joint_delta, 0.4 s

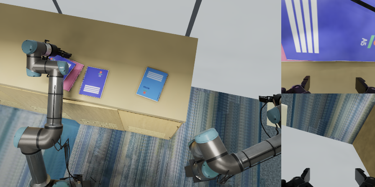R joints 15 -97 91 -92 -62 -70, 370 -861 405, 48 0 -88, 3 100 2, 88. L joints 78 -50 28 -94 -107 21, 829 358 448, 35 -37 -86, 61 78 -9, 88. Camera 6 -21 1753, 34 -5 -94, -14 -99 0

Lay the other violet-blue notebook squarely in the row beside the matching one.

L504466606427503494499
